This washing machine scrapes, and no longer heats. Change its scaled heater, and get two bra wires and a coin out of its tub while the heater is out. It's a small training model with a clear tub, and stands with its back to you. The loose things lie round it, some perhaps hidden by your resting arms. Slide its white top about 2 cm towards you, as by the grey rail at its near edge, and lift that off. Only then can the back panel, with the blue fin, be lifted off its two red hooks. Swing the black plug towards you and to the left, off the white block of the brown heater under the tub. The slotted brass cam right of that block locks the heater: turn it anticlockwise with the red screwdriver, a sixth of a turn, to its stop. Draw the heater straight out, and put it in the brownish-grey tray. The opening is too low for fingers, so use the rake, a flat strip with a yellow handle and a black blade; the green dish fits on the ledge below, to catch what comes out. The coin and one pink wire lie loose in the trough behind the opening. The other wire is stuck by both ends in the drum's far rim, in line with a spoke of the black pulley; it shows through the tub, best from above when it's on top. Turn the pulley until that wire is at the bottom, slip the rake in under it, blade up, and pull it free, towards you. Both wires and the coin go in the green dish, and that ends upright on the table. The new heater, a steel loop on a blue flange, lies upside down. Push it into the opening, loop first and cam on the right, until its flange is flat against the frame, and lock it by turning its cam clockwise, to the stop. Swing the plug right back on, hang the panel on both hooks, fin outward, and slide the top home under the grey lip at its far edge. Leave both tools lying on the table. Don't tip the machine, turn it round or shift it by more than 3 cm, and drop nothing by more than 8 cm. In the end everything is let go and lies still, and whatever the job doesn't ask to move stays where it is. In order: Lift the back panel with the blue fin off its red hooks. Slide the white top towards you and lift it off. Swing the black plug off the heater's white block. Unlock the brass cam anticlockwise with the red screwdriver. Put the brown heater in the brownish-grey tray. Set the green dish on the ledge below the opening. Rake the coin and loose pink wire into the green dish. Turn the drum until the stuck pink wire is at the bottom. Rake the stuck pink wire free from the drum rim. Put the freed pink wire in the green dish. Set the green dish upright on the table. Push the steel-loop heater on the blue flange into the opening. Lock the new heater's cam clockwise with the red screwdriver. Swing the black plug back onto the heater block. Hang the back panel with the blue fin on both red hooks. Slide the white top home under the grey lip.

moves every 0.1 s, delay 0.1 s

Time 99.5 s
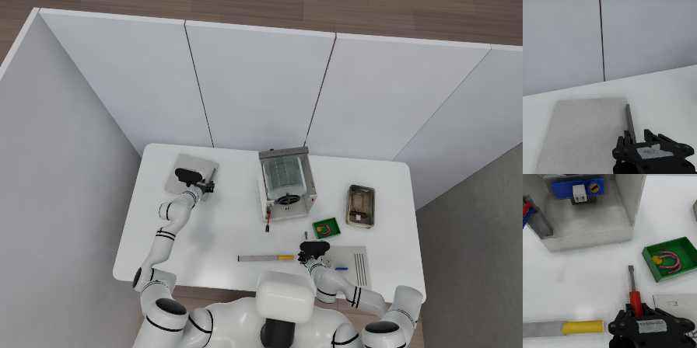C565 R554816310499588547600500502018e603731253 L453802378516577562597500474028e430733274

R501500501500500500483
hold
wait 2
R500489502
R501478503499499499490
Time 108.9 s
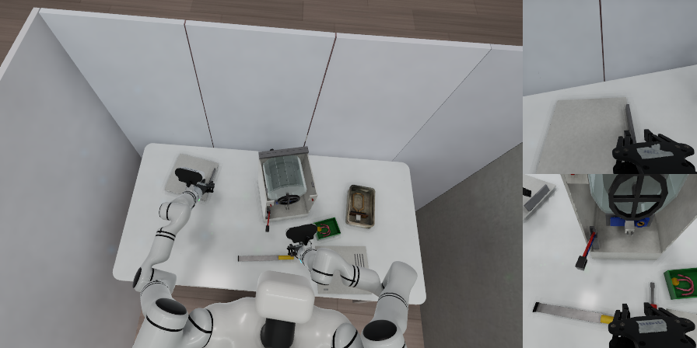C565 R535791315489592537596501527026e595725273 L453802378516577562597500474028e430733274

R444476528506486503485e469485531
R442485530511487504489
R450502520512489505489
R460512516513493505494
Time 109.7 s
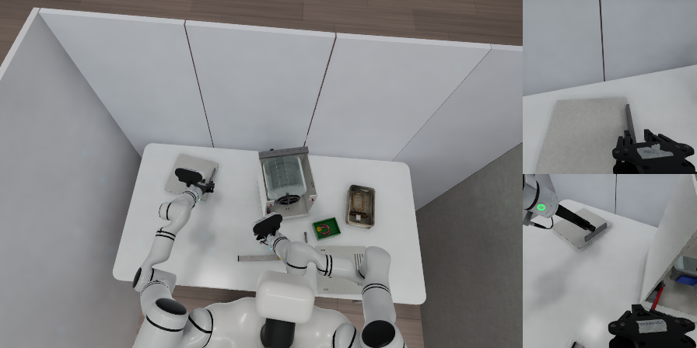C565 R510792328474582551589501545000e585725279 L453802378516577562597500474028e430733274

R542502503500510499500
R541501508499513500500
R536500517500513500500
R532500525500514499500
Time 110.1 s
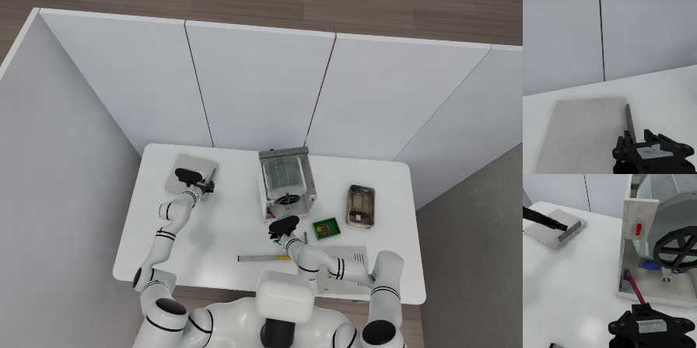C565 R525792332482582555595501531000e591724276 L453802378516577562597500474028e430733274

R524500526500512499500
R517500524500510500500
R507500513500505500500
R502500504
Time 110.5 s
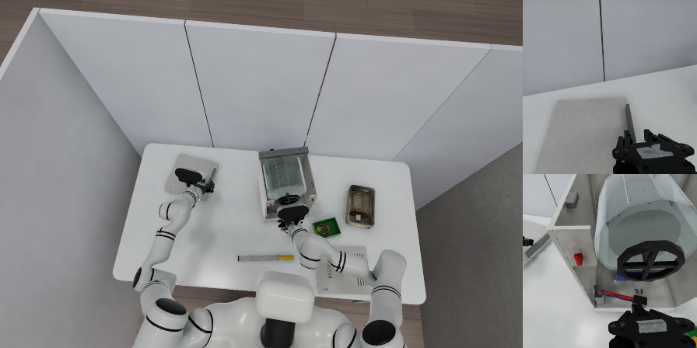C565 R532792340490582556598500518000e592724277 L453802378516577562597500474028e430733274

hold
hold
hold
R502500502500502500500
R503500504499504499500
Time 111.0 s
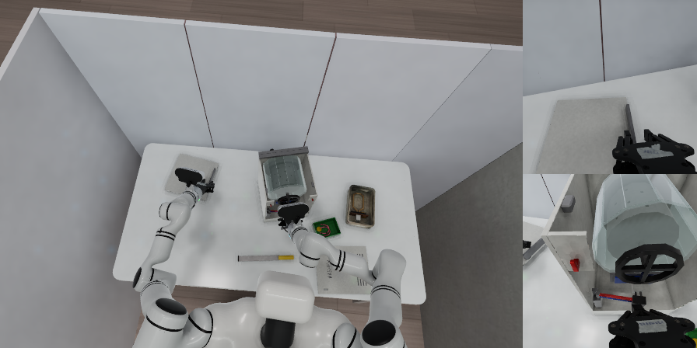C565 R533792340490582556599500517000e591723278 L453802378516577562597500474028e430733274

R502500505499503499500
R500499505
R500500504
R499499504
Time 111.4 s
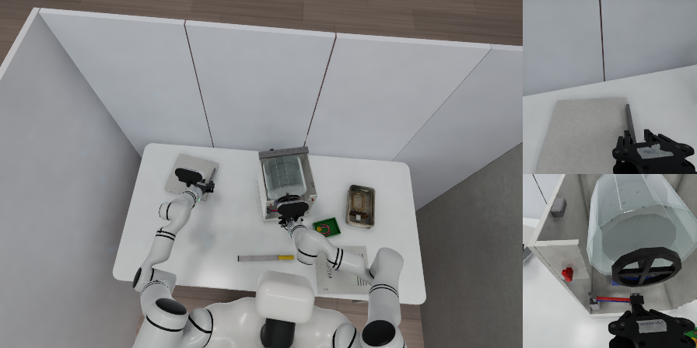C565 R533792342493583556599499514000e589723278 L453802378516577562597500474028e430733274

R499499504
R499499504
R499500503
R499499503
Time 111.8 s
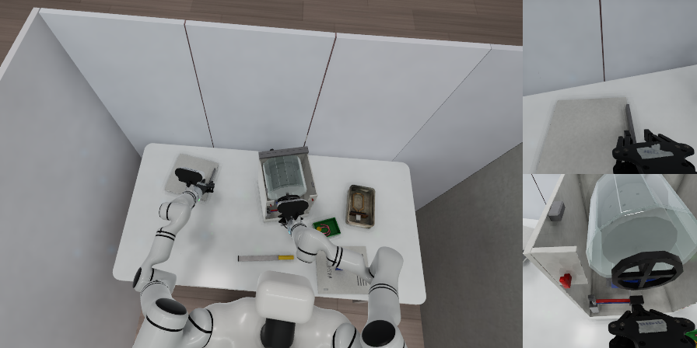C565 R533793343493583556599499514000e589723279 L453802378516577562597500474028e430733274

R499499503
R499498503
R499498503
R499498503
R499498503
R500500500
hold
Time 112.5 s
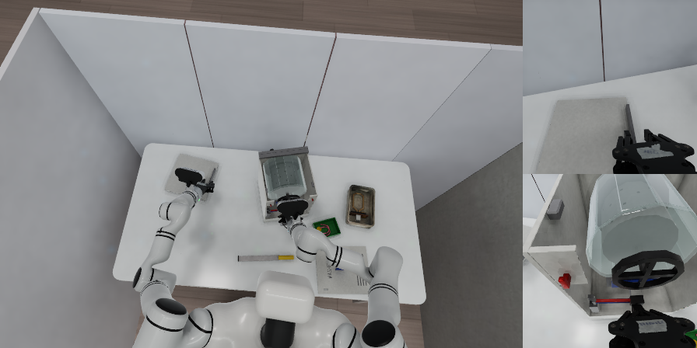C565 R533793343493583555599499514000e589723279 L453802378516577562597500474028e430733274

hold
hold
hold
R503497491499500500500
R505494481
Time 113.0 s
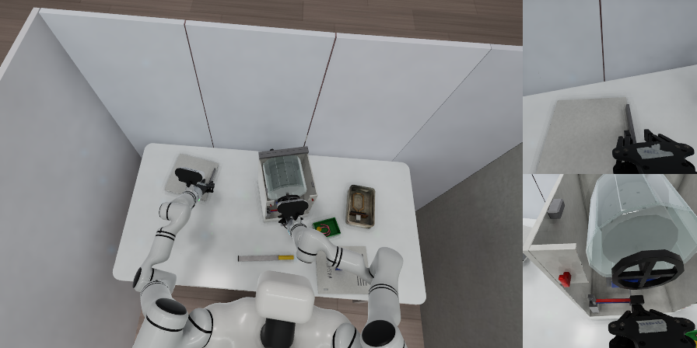C565 R533793342493583556599499515000e590723279 L453802378516577562597500474028e430733274

R517498468493492492500
R526503459487483485500
R538506461482475477514
R543510462477469473507
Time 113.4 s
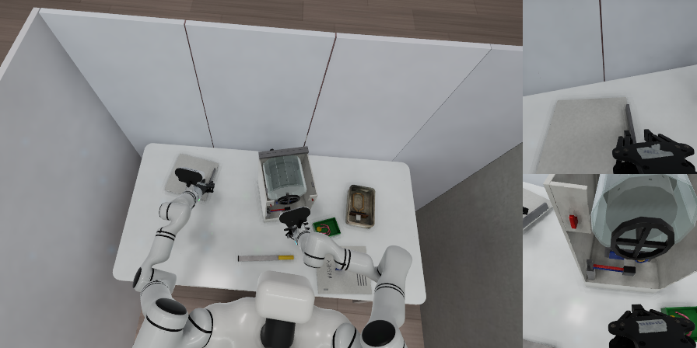C565 R541793328497591542594488533001e594718280 L453802378516577562597500474028e430733274

R548511467477469471507
R549512467477469470500
R548513463476468470508
R546512462476469470506
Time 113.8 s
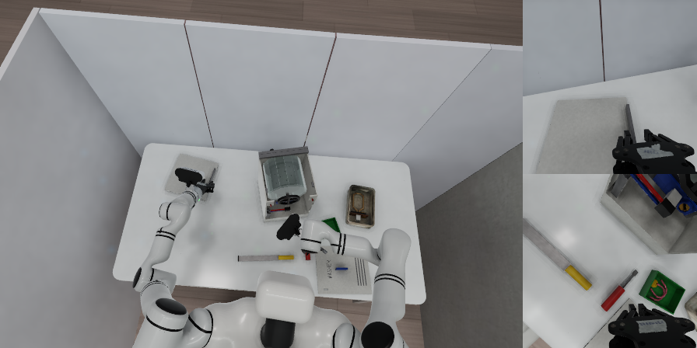C565 R559799311523596512557476578010e589709289 L453802378516577562597500474028e430733274

R544512462477470471509
R542512464477470472507
R532508473483478479508
R522505481489485485505
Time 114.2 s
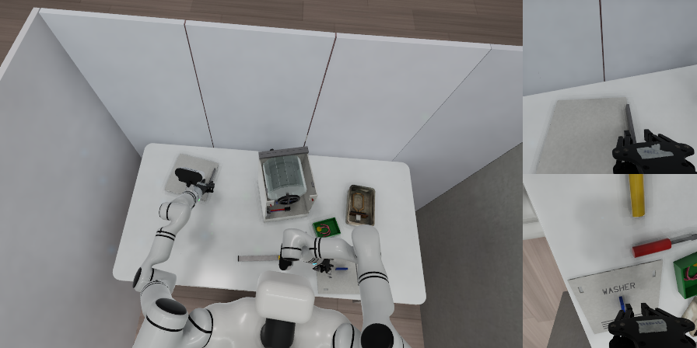C565 R576804296557582500511493599020e576711291 L453802378516577562597500474028e430733274

R512502491495493492500e492513493
R504500497498498497500e499508495
R501500498
R500500498
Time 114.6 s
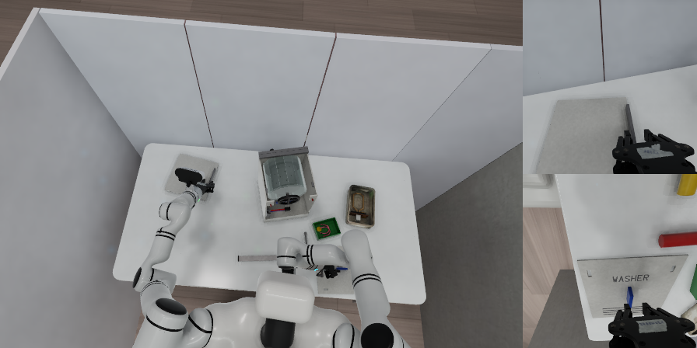C565 R580805293565576500501499600023e572715290 L453802378516577562597500474028e430733274

hold
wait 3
R505508499 L501508505
R510516500 L503516510
R512517500 L505518510
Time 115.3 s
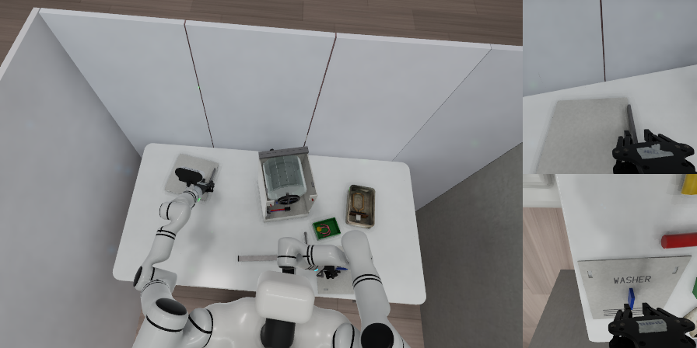C565 R581807293565576500501500600023e572716289 L453804379516577562597501474028e431733275

R511514500e510513489 L505515509
R509511500e510514488 L504512508
R507509496 L503510507
R506509498 L503508507
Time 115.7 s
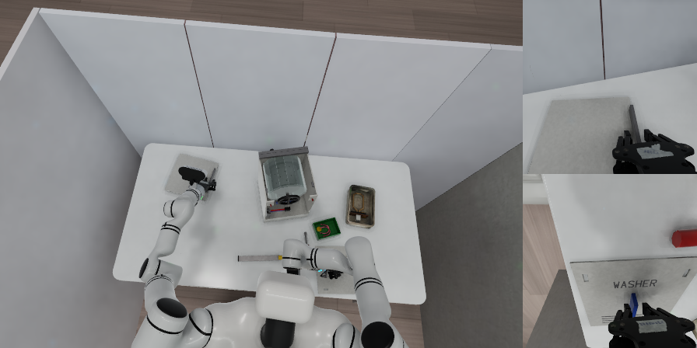C565 R585812293565576500500500600023e575721285 L454809383516577562597501474028e434731280

R507509500 L503508507
R505505500500500500476e506508492 L503505504500500499473
R502501500500500500476e506508492 L502502501500500499473
R500500497499501501488 L500500500500500500485
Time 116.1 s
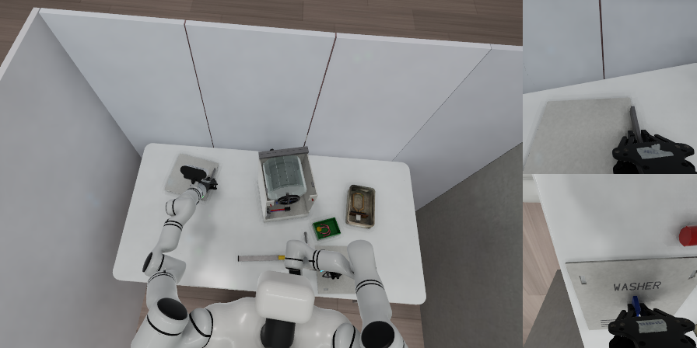C565 R587814293565576500501500600007e576723283 L455812385517577562597500474007e436730283

R499500499500500501494 L500500500500500500495
R499500500500500500494 L500500500500500500494
R499501500500500500494 L501500500500500500494
hold
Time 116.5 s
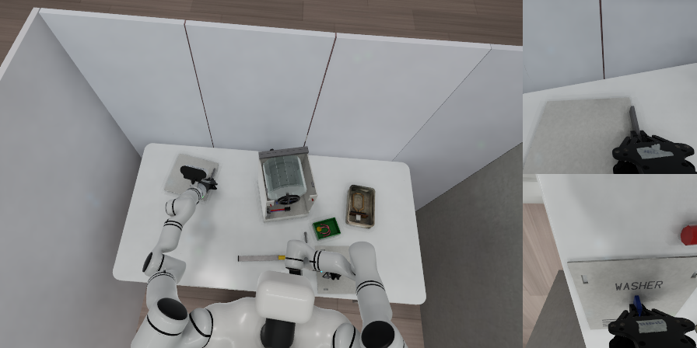C565 R587814293565576500501500600007e577723282 L455812385517577562597500474007e436730283

hold
hold
R500489500 L501488500
R500478500 L501476500
R495461509504507505494 L501459500502502500494
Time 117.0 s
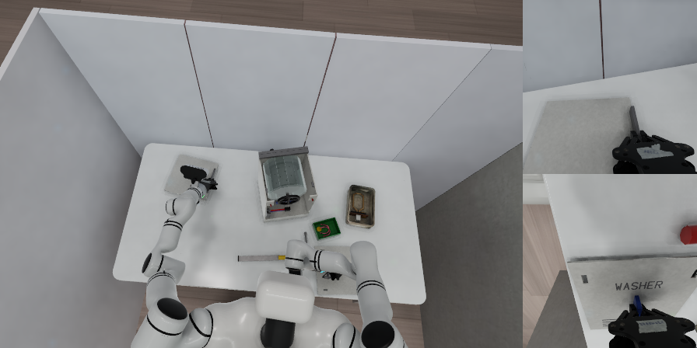C565 R587812292564577499501500600007e579722283 L456809384517578561597499474007e435730282

R488452515507514510494 L502450498502503500494
R478451528513523517494 L508443491501507501494
R470454533517531523494 L514440485501511501494
R465458539522533528494 L518439481502513501494
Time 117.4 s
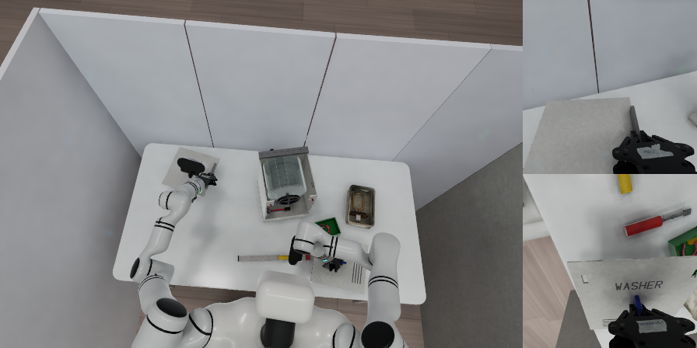C565 R579795299548588494528491596007e589714286 L459790381521577560595499468007e428728280

R462463538524533530494 L519441479502514501494
R456473537528531534494e540501473 L522442479501515501494
R452479539533529535494e536517459 L522443479501515501494
R451492533535523534494 L527444479502516501494
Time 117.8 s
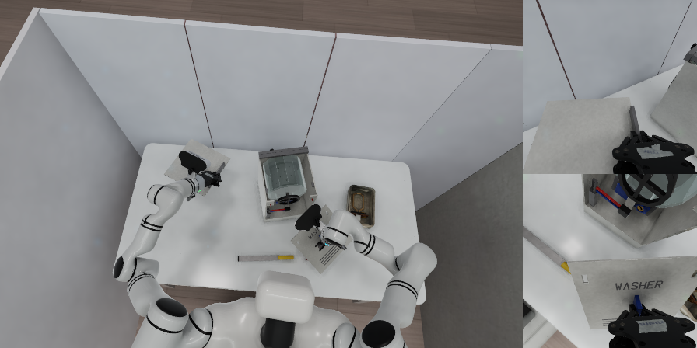C565 R563782316506598519575483563007e603712277 L468767371533578554586499449007e420721281

R448502527535519533494 L530446477502517501494
R450512513529514528494 L536451476502518501494
R454515508525511523494 L539454476502519501494
R463515504513507514494 L546462474501520500494
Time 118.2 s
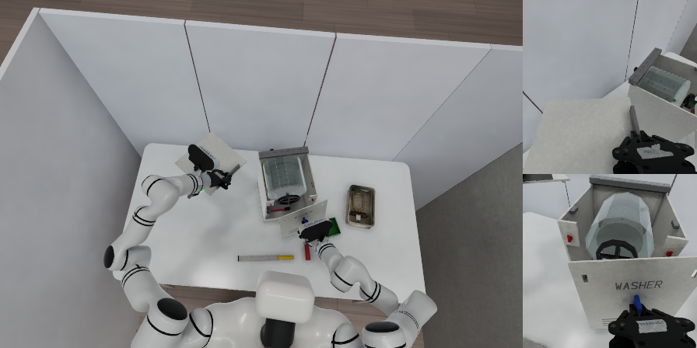C565 R545780331482571568594493532007e605730250 L482747360545577545571499430007e417712288

R471514501502505506494 L550467475502521500494
R486502506501503502494 L555478474501521500494
R494502501e499500507 L557485474501521500494
Re505497508 L560495474500521500494
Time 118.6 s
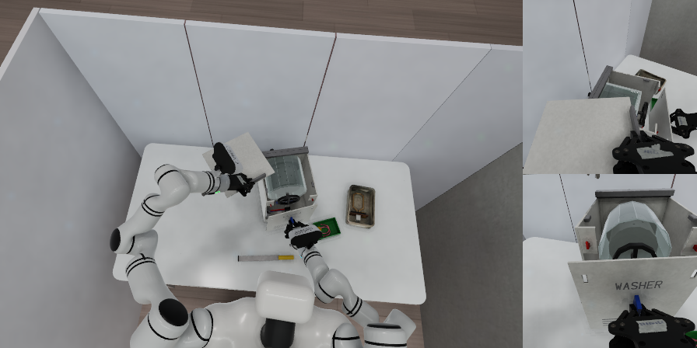C565 R536784332480565573597501526007e595738239 L505736348557577528544500410007e425705298

L562501475500521500494
L561508477500519499494
L558511479500516499494
L542514489499510500494
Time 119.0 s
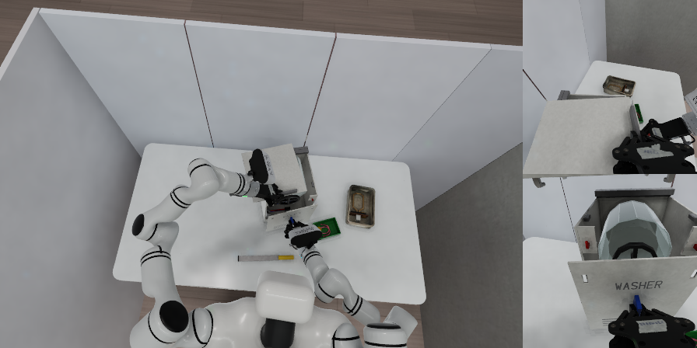C565 R536784332480565574596500526007e596738241 L526738339562577514521501402007e436703304

L528515497500504499494
L513510502
L505503498
hold
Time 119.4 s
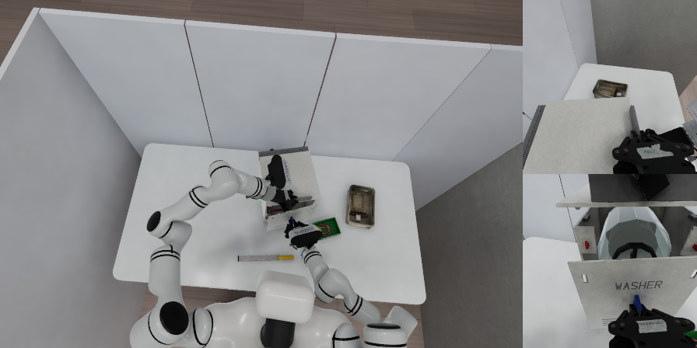C565 R536784332480565574596500526007e596738241 L535743338563577510515500401007e444705305

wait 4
R499488502499503499494
R499476505497505499494
R493475511499507501494
R495484515500509500494e479502529
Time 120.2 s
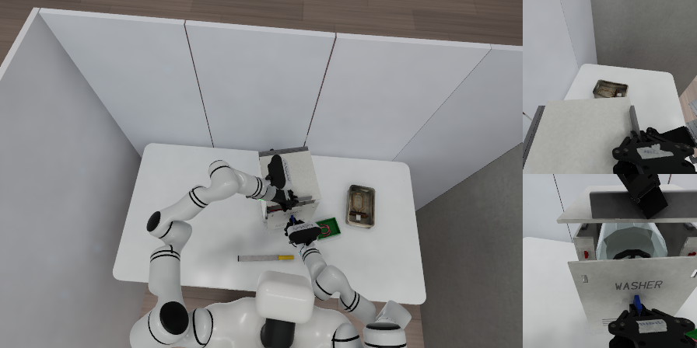C565 R536779333485567573598499521007e593739246 L535743338563577510515500401007e444705305

R495495511499505500494e491497527
R497498510
R499500509
R499500508
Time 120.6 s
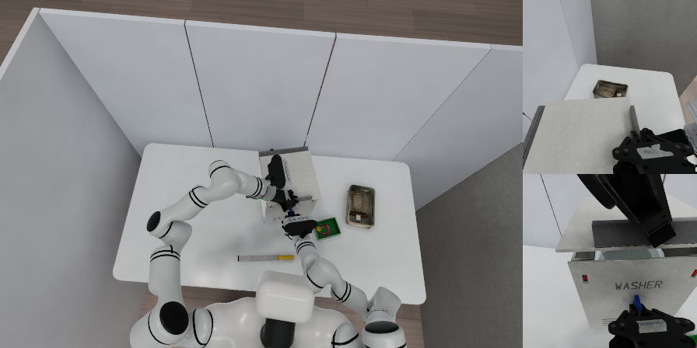C565 R535777338489567573599499515007e588738254 L536743338563577510515500401007e444705305

R499499505e504494512
R499499502e505495510
hold
hold
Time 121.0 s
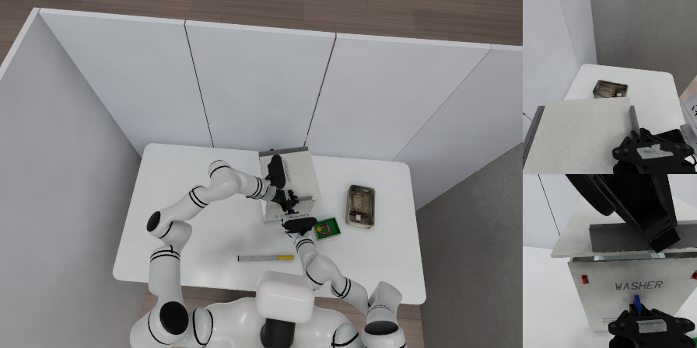C565 R534777339489567573599499515007e589737257 L536743338563577510515500401007e444705305

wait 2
R499503501
R500507501
R500506499500501501518
R500503499500501501518e505495507
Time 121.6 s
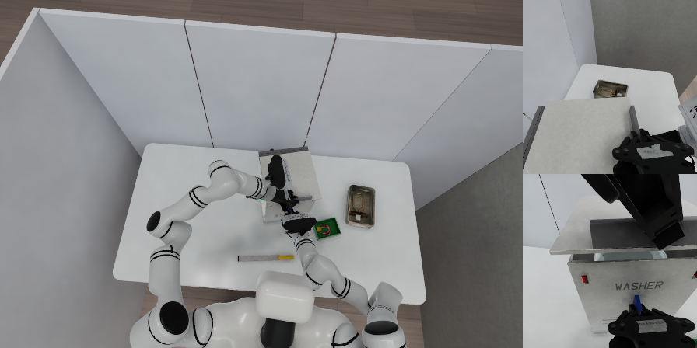C565 R534778340489566574599499515010e590737257 L536743338563577510515500401007e444705305

R499502498499500500514e505495508
R501503498
R501503497
R502503498
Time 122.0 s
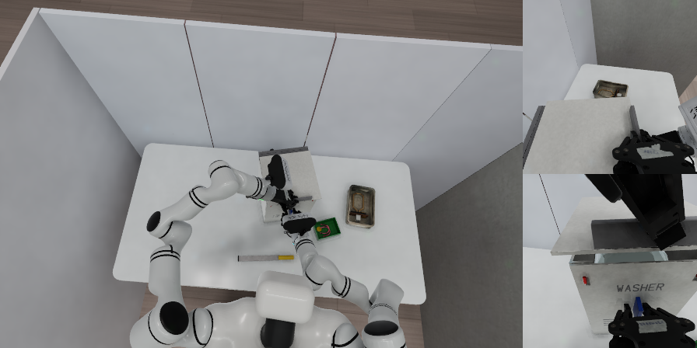C565 R534778340489566574599499515024e591736259 L536743338563577510515500401007e444705305

R501503498
R501503498
R501503498
R501503498
R501503498
R501503498
R501502498
R501501498
hold
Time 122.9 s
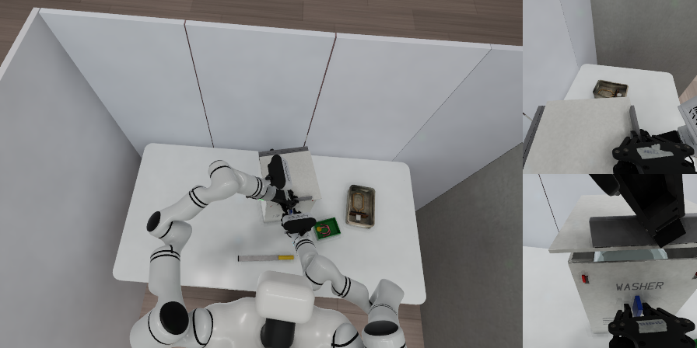C565 R534778339489567574599499515024e592736257 L536743338563577510515500401007e443706305

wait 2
R506500490 L500508501
R511499482 L500515501
R527499483 L499518500
R539499488 L499516499
R541499493 L500513500
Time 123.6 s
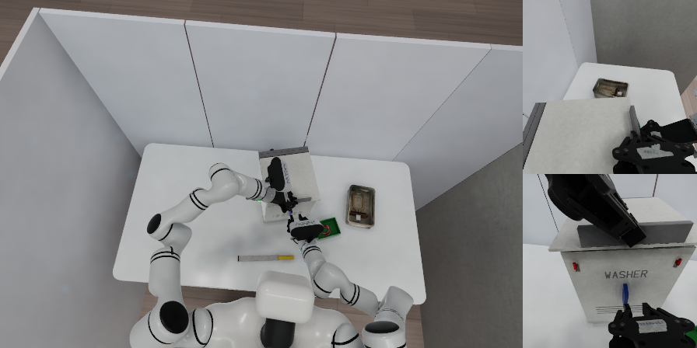C565 R541778334489567573599500516024e598734253 L536748338563577510515501401007e443708304

R532499495e532480486 L500511499
R517499498e518487495 L500506500
R505500499 L499503500
hold
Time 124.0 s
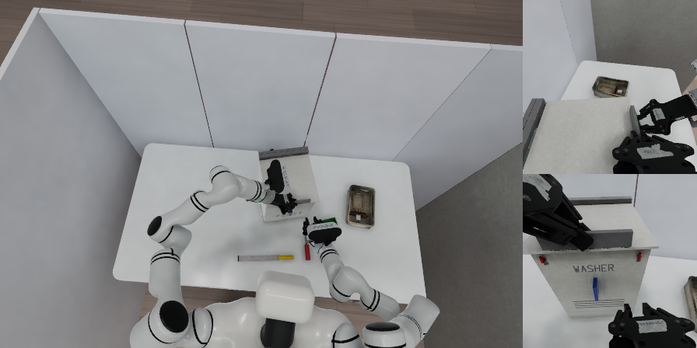C565 R552778332490567573599499515024e608729248 L535751338563577510515501401007e443710303

hold
hold
L500501502
L499501504
L499501506
